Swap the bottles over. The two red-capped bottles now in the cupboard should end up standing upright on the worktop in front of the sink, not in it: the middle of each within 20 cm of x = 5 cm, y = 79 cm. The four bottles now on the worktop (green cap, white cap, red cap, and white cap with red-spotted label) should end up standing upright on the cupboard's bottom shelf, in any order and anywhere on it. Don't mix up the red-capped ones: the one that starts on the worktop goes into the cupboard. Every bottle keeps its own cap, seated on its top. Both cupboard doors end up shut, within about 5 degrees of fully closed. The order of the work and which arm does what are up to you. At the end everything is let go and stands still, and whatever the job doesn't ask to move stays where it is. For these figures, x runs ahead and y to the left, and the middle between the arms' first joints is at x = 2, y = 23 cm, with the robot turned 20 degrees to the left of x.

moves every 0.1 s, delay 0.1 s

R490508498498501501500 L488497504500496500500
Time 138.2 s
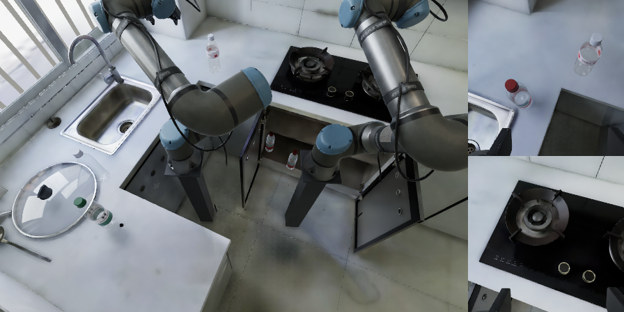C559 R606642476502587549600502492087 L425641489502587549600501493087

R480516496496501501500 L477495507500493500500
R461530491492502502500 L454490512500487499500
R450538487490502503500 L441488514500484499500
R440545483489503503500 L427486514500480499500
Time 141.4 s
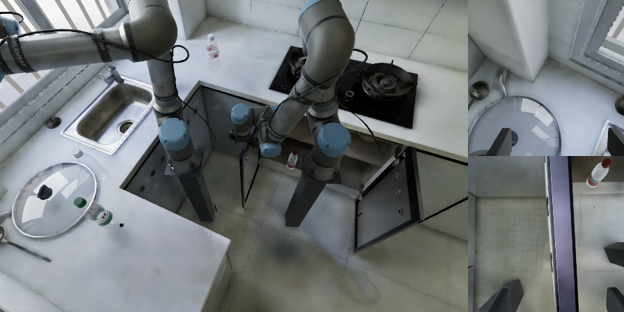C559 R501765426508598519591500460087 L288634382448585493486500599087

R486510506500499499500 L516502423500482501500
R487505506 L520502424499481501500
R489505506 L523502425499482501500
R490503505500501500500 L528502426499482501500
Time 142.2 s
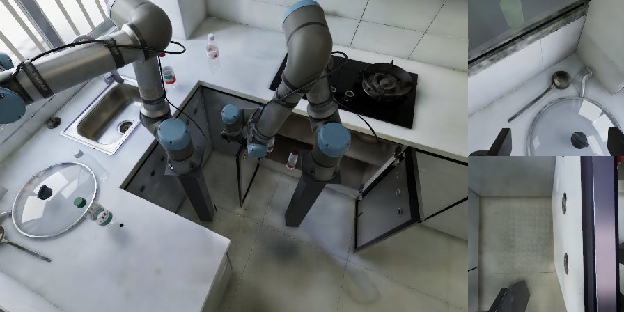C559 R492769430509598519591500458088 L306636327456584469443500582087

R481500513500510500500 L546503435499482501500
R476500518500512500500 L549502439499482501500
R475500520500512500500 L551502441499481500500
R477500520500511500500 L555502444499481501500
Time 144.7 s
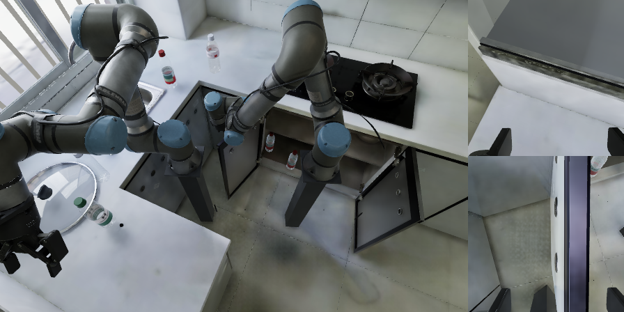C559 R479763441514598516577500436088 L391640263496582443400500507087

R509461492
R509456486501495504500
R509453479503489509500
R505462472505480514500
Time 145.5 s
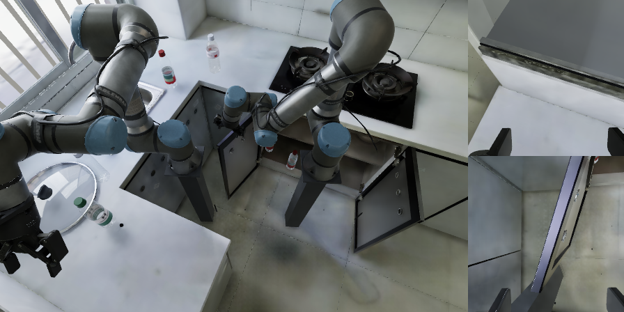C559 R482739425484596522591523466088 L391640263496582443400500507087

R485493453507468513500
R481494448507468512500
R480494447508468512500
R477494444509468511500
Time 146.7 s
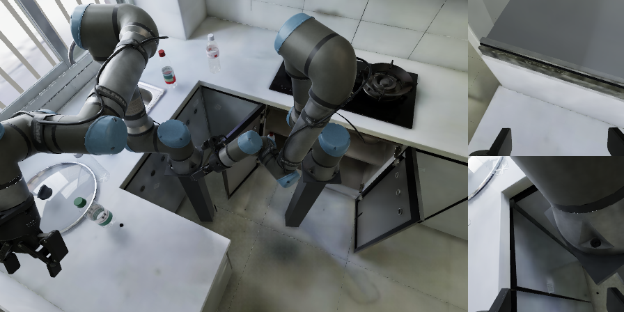C559 R448728364427569499545548576088 L391640263496582443400500507087

R441485453515481512500
R437485459516482512500
R435485463516482511500
R432486469516483512500
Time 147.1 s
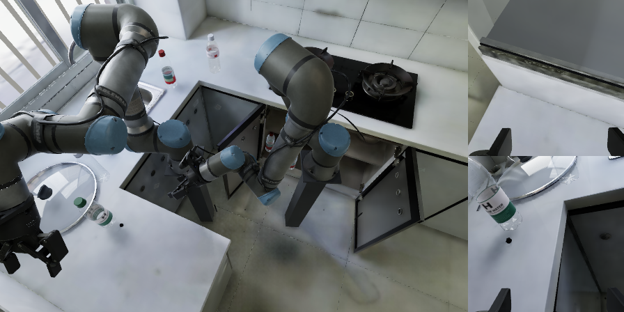C559 R425722347418557493518536592088 L391640263496582443400500507087

R431486471516483512500
R432487475516483512500
R434487476516484511500
R443489481514486509500
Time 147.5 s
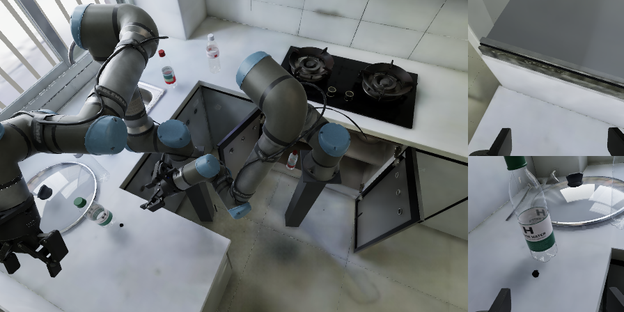C559 R400717336413546485492517598088 L391640263496582443400500507087

R451491484512489508500
R465494490508492506500
R474496492506494505500
R488499496503496502500
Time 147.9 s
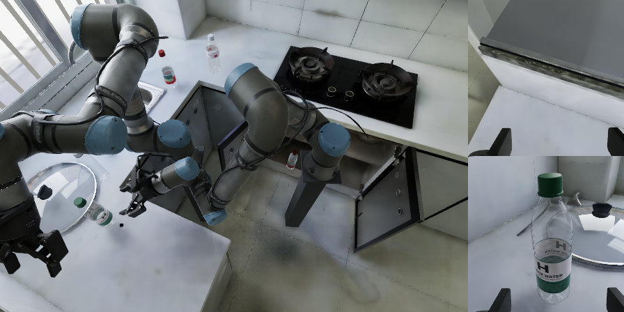C559 R383714331411540479478502597088 L391640263496582443400500507087

R495500498
hold
hold
hold
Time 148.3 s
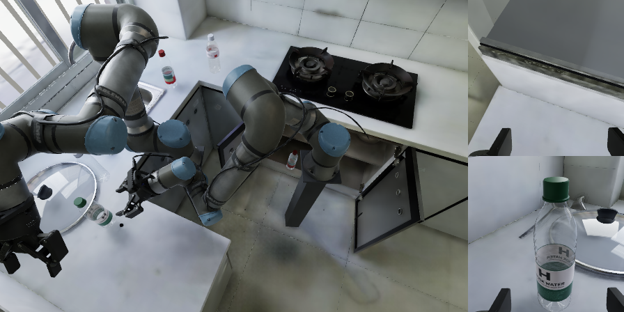C559 R381714330411539477475500597088 L391640263496582443400500507087

R492505498
R484509496
R473516495
R467520495
R463520493
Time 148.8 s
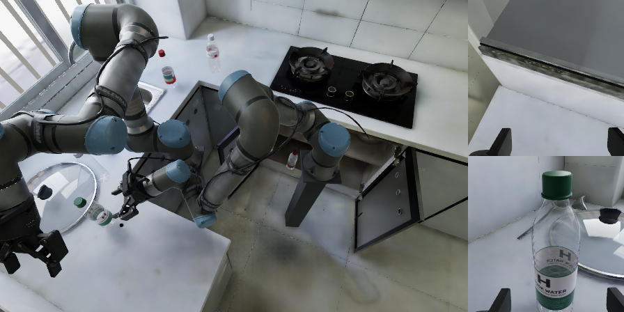C559 R374717329411539477475500597088 L391640263496582443400500507087

R463518492
R468513492
R472510494
R480506495
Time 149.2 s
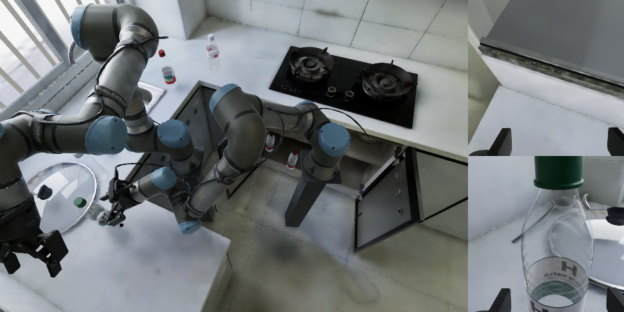C559 R361723326411539477475500597088 L391640263496582443400500507087

R484504496
R492502498
R496501499
hold
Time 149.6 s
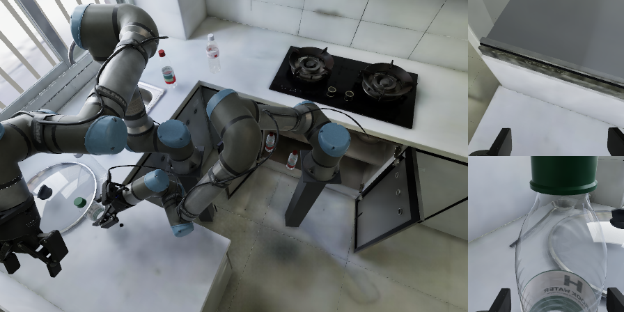C559 R356724324411539477475500597088 L391640263496582443400500507087

hold
R500501500500500500460
R500501500500500500460
R500500500500500500460
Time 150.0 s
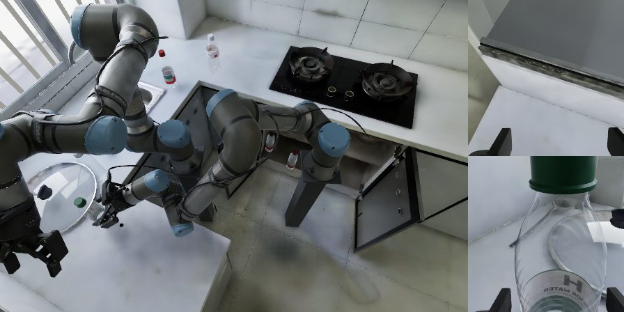C559 R356724324411539477475500597079 L391640263496582443400500507087

R500499500500500500460
R500500500500500500460
R500500500500500500460
R500493500500500500460
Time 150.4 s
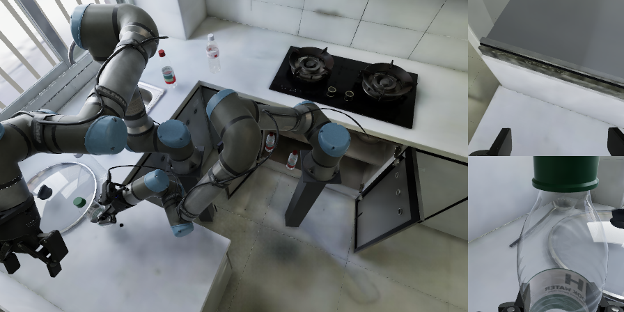C559 R356724324411539477475500597055 L391640263496582443400500507087

R501486500500500500460
R501478500
R500474500
R499482500
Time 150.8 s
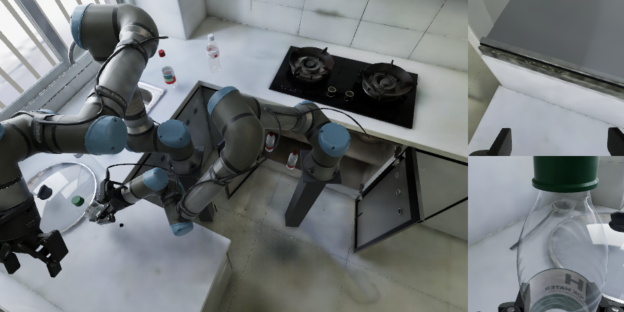C559 R356720324411540477475500597055 L391640263496582443400500507087

R500490500
R500495500
R500495500
R499495500
R499495500
R500496500
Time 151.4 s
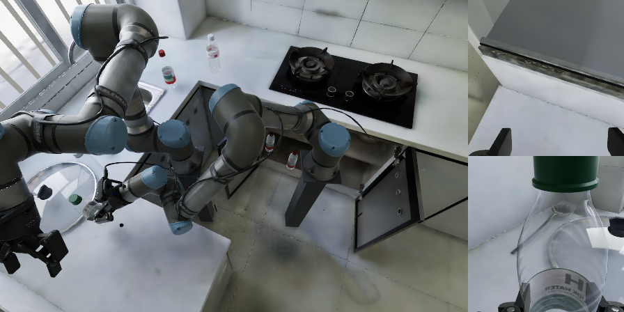C559 R356718324411540477475500597055 L391640263496582443400500507087

R500497500
hold
hold
hold
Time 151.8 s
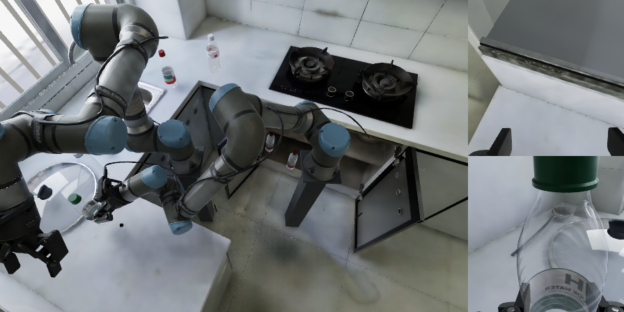C559 R356717324411539477475500597055 L391640263496582443400500507087

R511495503500503500490
R522490507500505500490
R543483513500510500490
R555481516500513500490
R568481520500515500490
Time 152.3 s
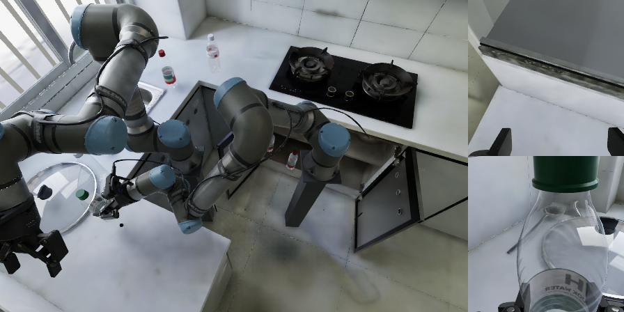C559 R366713328409539485484500599055 L391640263496582443400500507087

R571484521500515501490
R574488523500515500490
R574491523500516500490
R575493524500516500490
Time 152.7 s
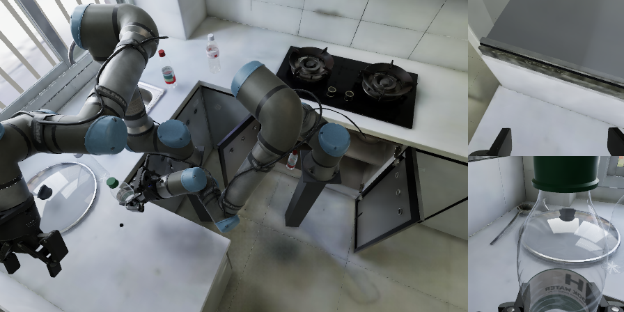C559 R393707337408539503503500600055 L391640263496582443400500507087

R575495524500515500490
R575498526500514500490
R574500527500514500490
R572503530500512500490
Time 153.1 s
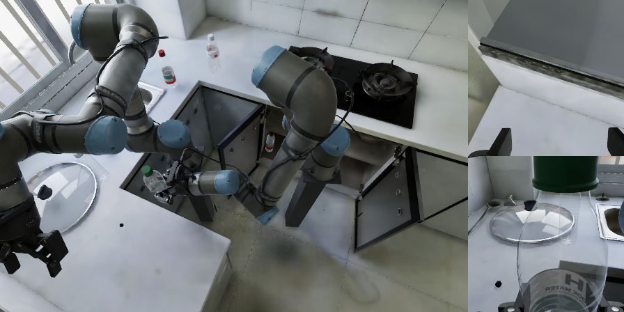C559 R420706346410539521523500597055 L391640263496582443400500507087

R571504533500510500490
R565507541500507500490
R561509547500505501490
R550515548500508500490
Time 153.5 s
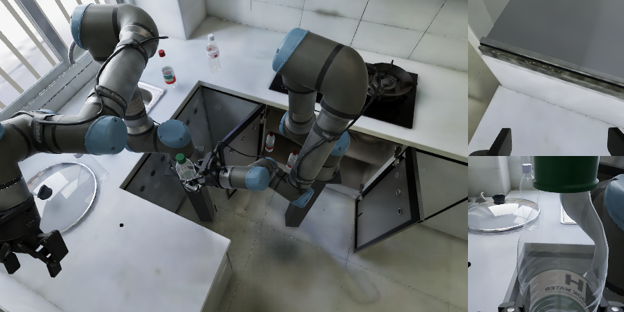C559 R446707360414539531534500594055 L391640263496582443400500507087

R542518543500512500490
R532527541500515499490
R528534542501515499490
R523542537501516499490
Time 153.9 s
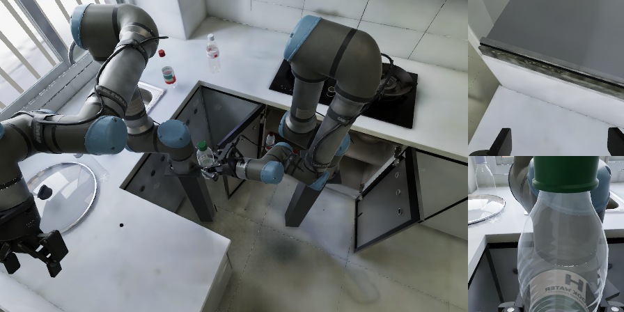C559 R460715376419540544548500588055 L391640263496582443400500507087

R520544532501517500490
R518545526500517501490
R518545524501517501490
R522551525501520501490
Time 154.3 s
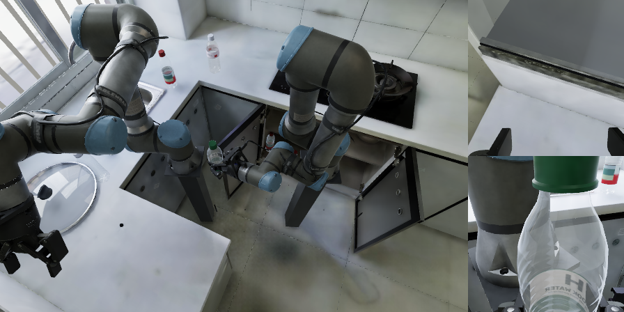C559 R468731388431540560565500576055 L391640263496582443400500507087

R525556527501522501490
R527562531500523500490
R528565534500523499490
R528567535500521499490
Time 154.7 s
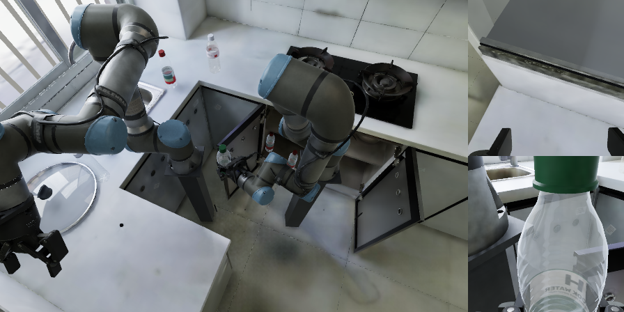C559 R476752398449539577584501555055 L391640263496582443400500507087

R528568534501520499490
R527569533501518500490
R527569532501517500490
R527569530501515500490
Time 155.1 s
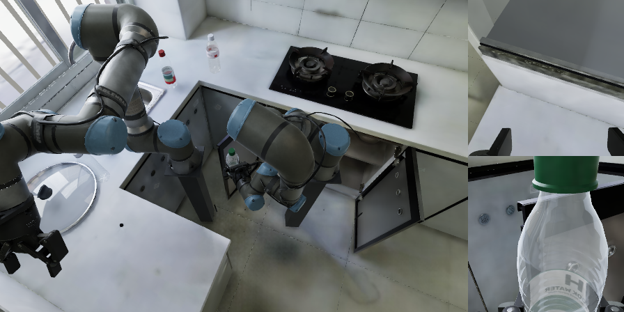C559 R486777410470539587595500532055 L391640263496582443400500507087

R527569530501514499490
R528570529501513499490
R528570530500512500490
R529569530500511500490
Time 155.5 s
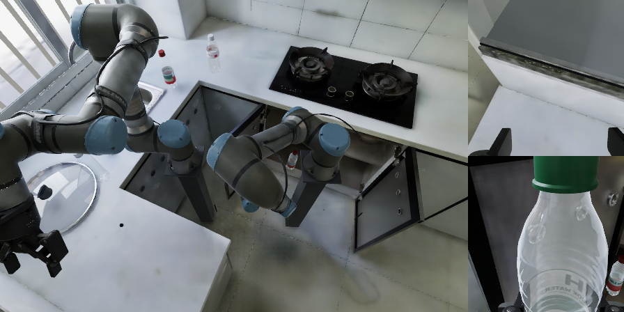C559 R495803420487539591599500515055 L391640263496582443400500507087

R529568530501510500490
R530568530501509499490
R530568530501509499490
R532567532500509499490
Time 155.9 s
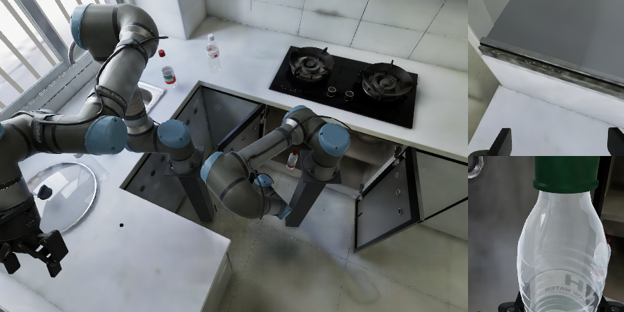C559 R505829430498539592600501502055 L391640263496582443400500507087

R532567532501508499490
R533566533501507499490
R533565533501507499490
R534564535500507500490
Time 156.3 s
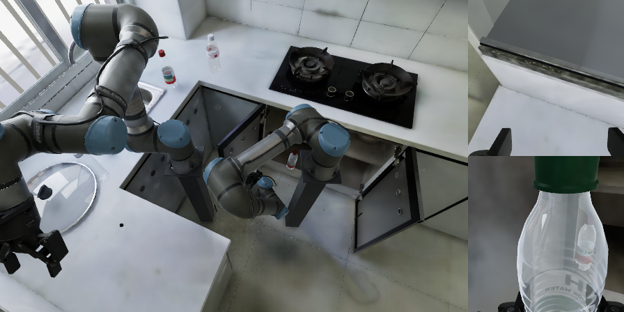C559 R516853441508539592600500491055 L391640263496582443400500507087

R534563536500506500490
R535562539500505499490
R535561540501505498490
R537557543501504498490
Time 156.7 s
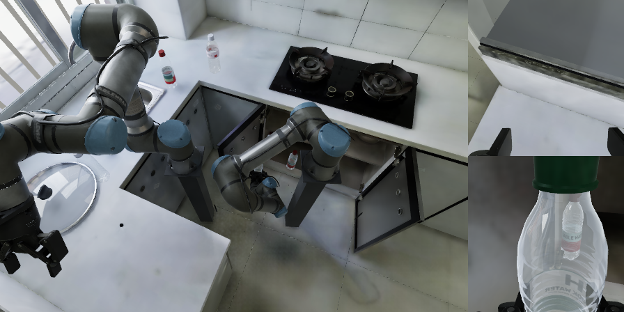C559 R527877454515540591599501484055 L391640263496582443400500507087

R538555544501504499490
R541545547501504499490
R542537547501505498490
R543519547502505498490
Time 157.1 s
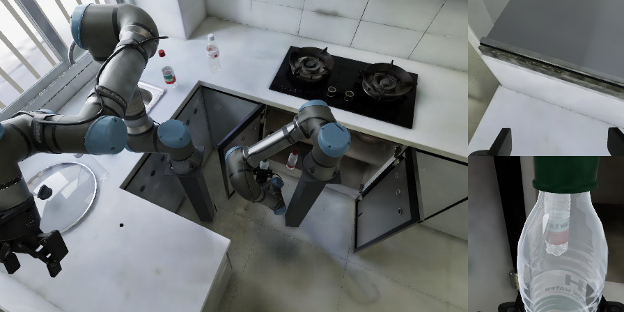C559 R539896471520539590598500478055 L391640263496582443400500507087

R543507545503506498490
R540495540503506499490
R536493536502506499490
R530491530500505499490
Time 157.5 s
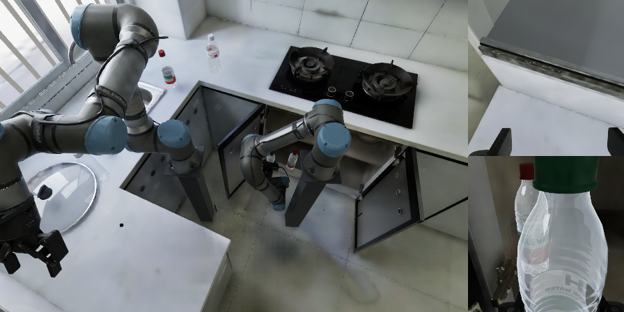C559 R553899487527536589596500471055 L391640263496582443400500507087

R528492527499504499490
R521493521498501500490
R517495518498498500490
R509496513498494500490
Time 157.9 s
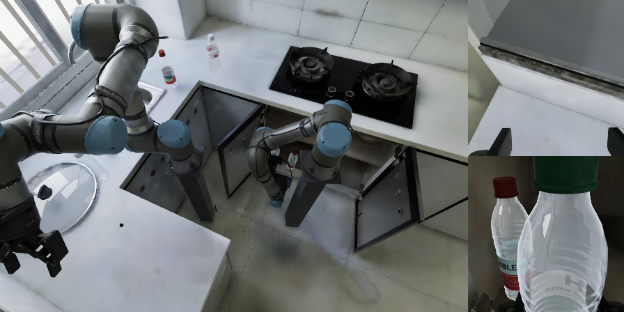C559 R560896497530537588595501467055 L391640263496582443400500507087

R505497511498492500490
R501498507498492499490
R501499505499493499490
R502500501499496499490
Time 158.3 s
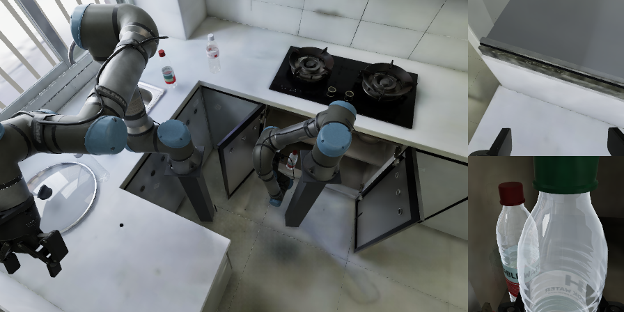C559 R561894501522539589597500476055 L391640263496582443400500507087

R503500499
R503501498
hold
hold
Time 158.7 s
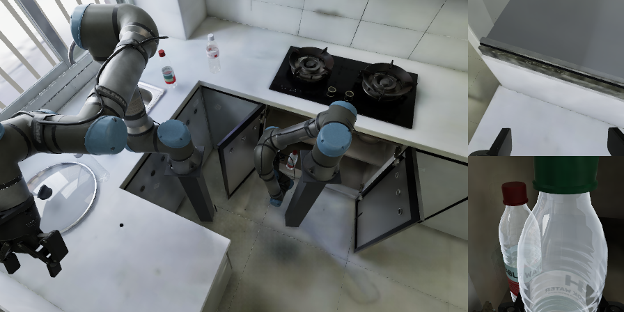C559 R561894501520540590598500479055 L391640263496582443400500507087

R502500499
R502500499
R502500499
hold
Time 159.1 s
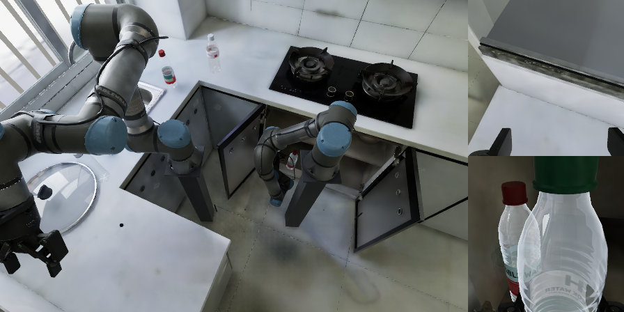C559 R561894501520540590598500479055 L391640263496582443400500507087

hold
R499500501500497500490
R497499502500495500490
R493498503499489499490
R490496504499485499490
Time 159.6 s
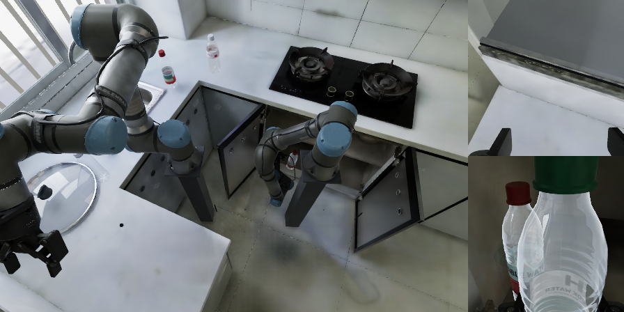C559 R560894501516540590599499483055 L391640263496582443400500507087

R488494503498479498490
R487492501499477498490
R487488497499475497490
R486485494500475498490
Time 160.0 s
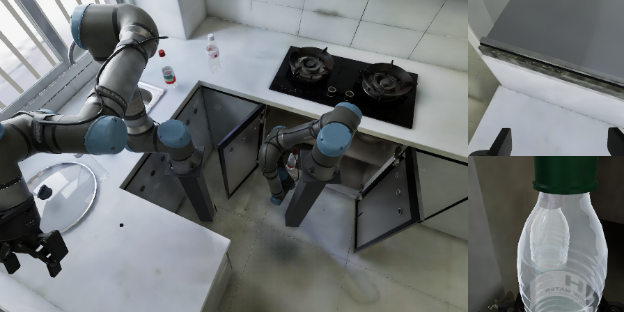C559 R556892502493542591600497509055 L391640263496582443400500507087

R488482490501475499490
R487481489502477501490
R489485484502478502490
R488489481502478503490
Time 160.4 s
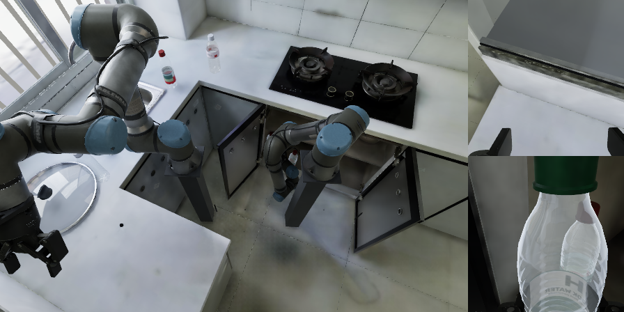C559 R552886498466541585592496539055 L391640263496582443400500507087

R487498475501478503490
R487505471501477503490
R486513466500477502490
R486517464499476501490
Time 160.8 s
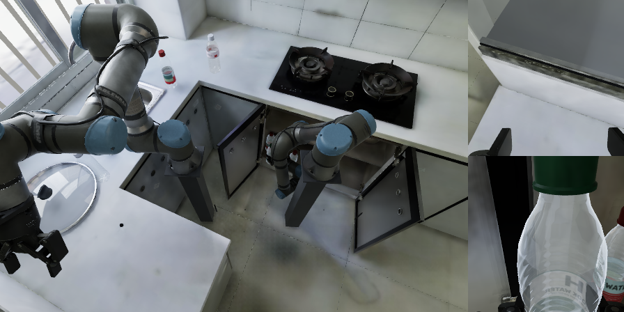C559 R547886488441538571577498564055 L391640263496582443400500507087

R487519460498475500490
R491519460499475500490
R507518460499478499490
R520517462498482499490
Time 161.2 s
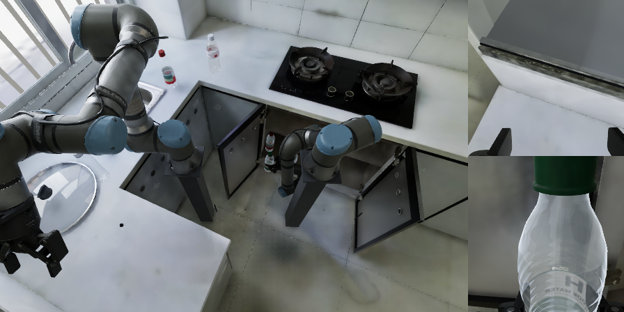C559 R543893474422540549553500585055 L391640263496582443400500507087

R537514468497490499490
R543512474497496500490
R550510482498503500490
R552509489498507500490
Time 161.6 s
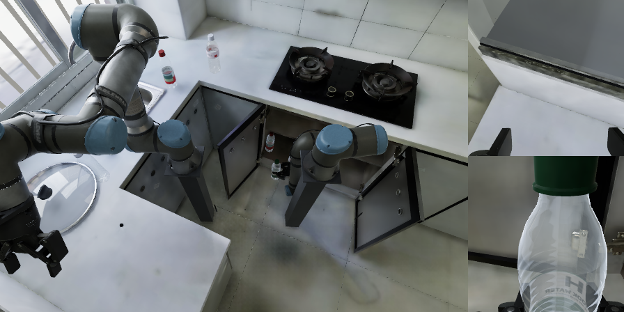C559 R557899462418542538543503590055 L391640263496582443400500507087

R555506496499512500490
R556504499499514501490
R556499502500516501490
R555496503500518500490
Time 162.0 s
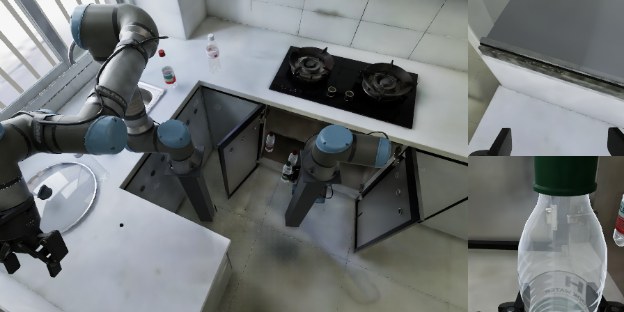C559 R577901460424543549556505583055 L391640263496582443400500507087

R555491508501520499490
R555489512502521499490
R555487518503523499490
R555487521503525499490
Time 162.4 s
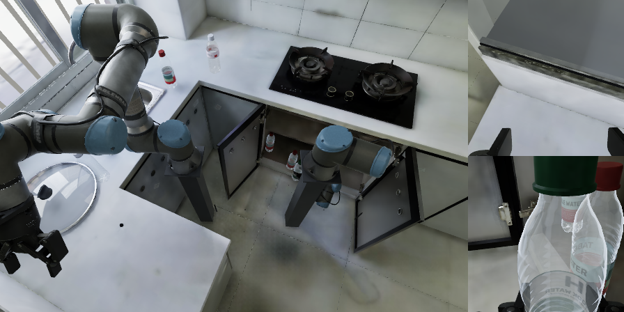C559 R597899463439543567575503566055 L391640263496582443400500507087

R555488527503528499490
R554490529504530499490
R551495533504532500490
R547499535503532500490
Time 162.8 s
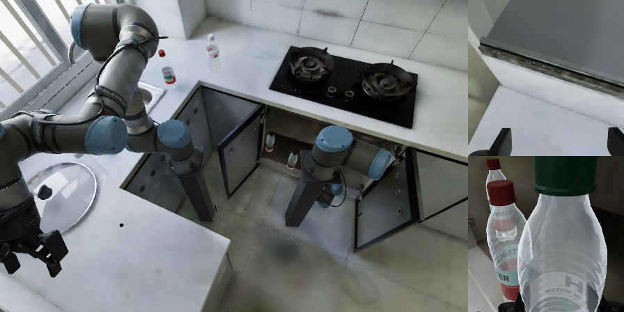C559 R617895473469541586594500534055 L391640263496582443400500507087

R540503537502530501490
R535505539502527501490
R527508541501523501490
R522509542500521500490
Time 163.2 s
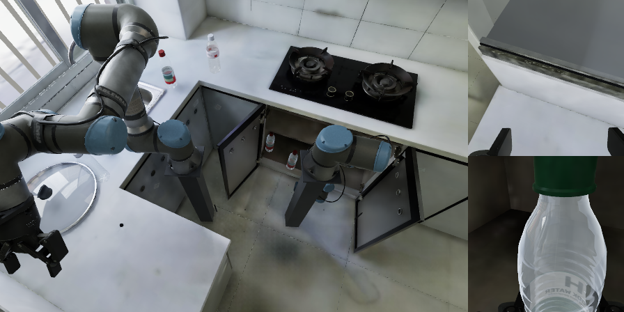C559 R632896487503538592600500497055 L391640263496582443400500507087

R514511536499516500490
R509513529499512500490
R504515516499506500490
R501515507
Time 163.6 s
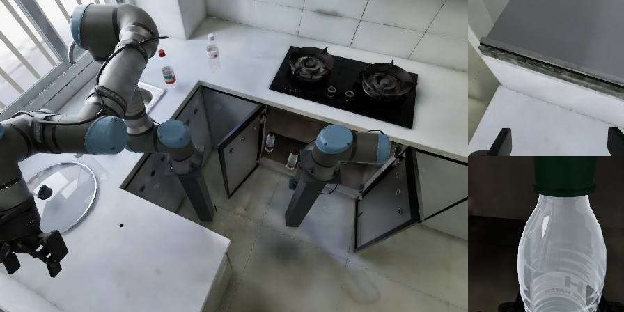C559 R637901499521539590597500477055 L391640263496582443400500507087

R500512500
R499509500
R499505501
R500503501
